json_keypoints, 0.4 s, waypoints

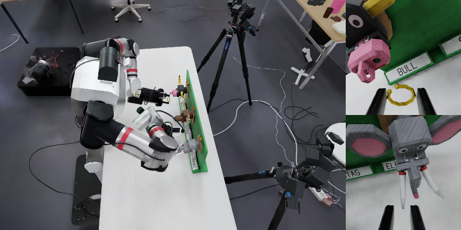R 292 -130 213, 49 -14 -86, -22 -97 3, 20. L 310 234 135, 88 3 -47, -21 -86 -46, 40. Camera 231 -695 1285, 7 57 -82, 99 -13 0
{"right": {"points": [232.4, -114.0, 315.6, 296.2, -110.7, 212.0, 287.2, -150.0, 213.1]}, "left": {"points": [203.4, 230.7, 191.2, 303.1, 208.1, 121.7, 315.9, 259.9, 149.0]}}

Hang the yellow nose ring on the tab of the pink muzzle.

{"right": {"points": [233.0, -114.5, 314.9, 296.6, -110.9, 211.2, 287.7, -150.3, 212.2]}, "left": {"points": [203.3, 244.2, 199.3, 309.2, 236.4, 142.6, 314.7, 251.7, 154.1]}}
